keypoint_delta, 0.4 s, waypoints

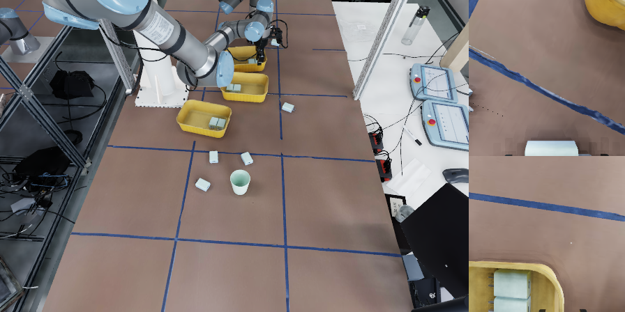R 122 934 1278, -1 99 10, 10 10 -99, 36. L 113 999 1573, 0 100 1, -92 0 -38, 84. Camera 1017, -1 82 57, 100 1 0

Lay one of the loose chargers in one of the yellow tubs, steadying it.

R498528503501501497501500506 L500506499504500502496500498
